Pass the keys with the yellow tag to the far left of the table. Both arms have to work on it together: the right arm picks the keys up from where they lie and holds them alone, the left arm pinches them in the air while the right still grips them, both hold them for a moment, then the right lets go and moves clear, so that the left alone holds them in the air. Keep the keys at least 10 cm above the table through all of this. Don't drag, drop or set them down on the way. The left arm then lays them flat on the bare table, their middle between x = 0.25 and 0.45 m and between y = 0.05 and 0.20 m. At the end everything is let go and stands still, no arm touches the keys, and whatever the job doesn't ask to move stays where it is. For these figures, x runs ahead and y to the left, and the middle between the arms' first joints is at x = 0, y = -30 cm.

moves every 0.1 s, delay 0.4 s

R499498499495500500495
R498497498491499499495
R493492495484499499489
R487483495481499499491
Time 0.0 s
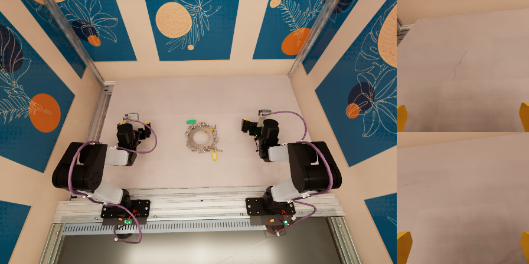C559 R569691383496540592600509500093 L421692380488537592599511509093

R478484488478498499488
R475494478473499498492
R474506468469501497487
R474508463468503496491
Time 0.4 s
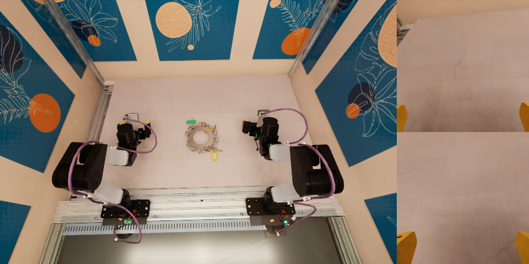C559 R568692382496550586600508500083 L421692380488537592599511509093

R474505461470504496487
R474504461472504495491
R484505468477505495495
R485509468477505494491
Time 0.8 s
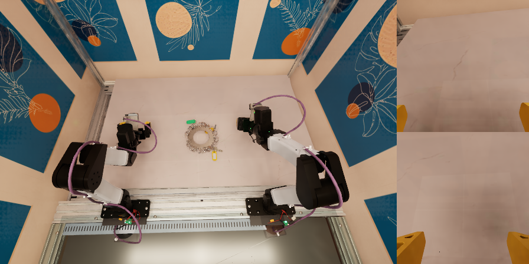C559 R557688379491568573600508505067 L421692380488537592599511509093

R483510467476505494492
R484506472480505494500
R481505471480504495491
R481505469478504494491
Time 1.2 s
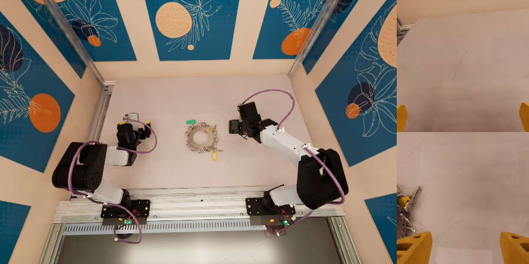C559 R546688370490583555600508506055 L421692380488537592599511509093

R484505473481504494495
R480506470479503495494
R480507467476503495495
R484505471479503496500
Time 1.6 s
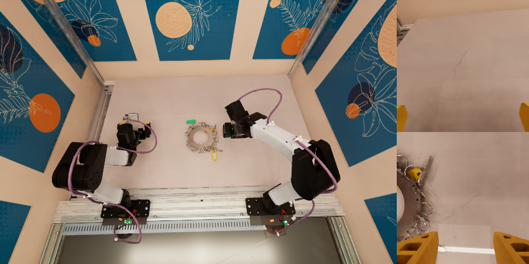C559 R537690363493592538600506505043 L421692380488537592599511509093

R485506471479502496500
R490506471479502496500
R488506473479501496500
R490507474479501496500
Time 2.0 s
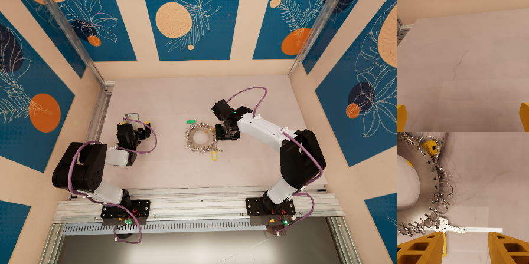C559 R528692358495598522600504504036 L421692380488537592599511509093

R494506475479501496500
R497504478481501495500
R499503479483501495500
R501501480485501495500
